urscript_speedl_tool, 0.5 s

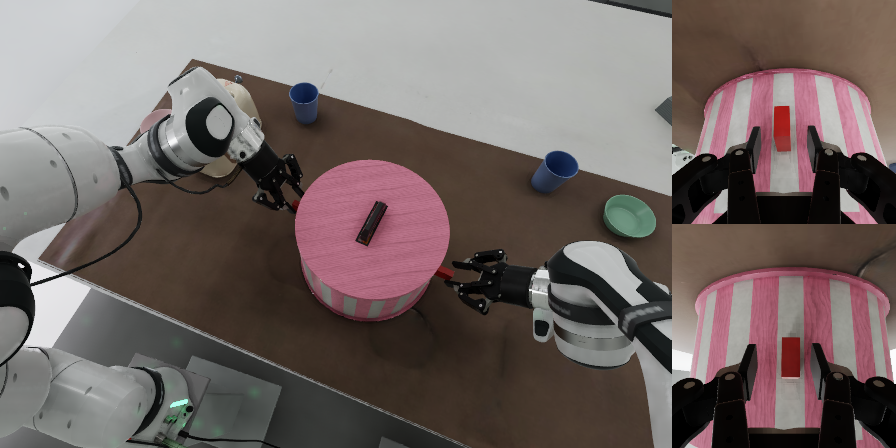R 249 753 243, -67 64 37, -48 2 -88, 44. L -97 741 415, 51 81 -29, 50 -1 87, 44. Camera 859, -1 90 43, 100 1 0

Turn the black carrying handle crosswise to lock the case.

speedl(in_tool([-0.021, -0.016, -0.110, -0.13, 0.20, -0.61]), a=5) # right
rq_move(127) # right
speedl(in_tool([-0.095, 0.004, -0.103, 0.19, 0.19, 0.59]), a=5) # left
rq_move(127) # left
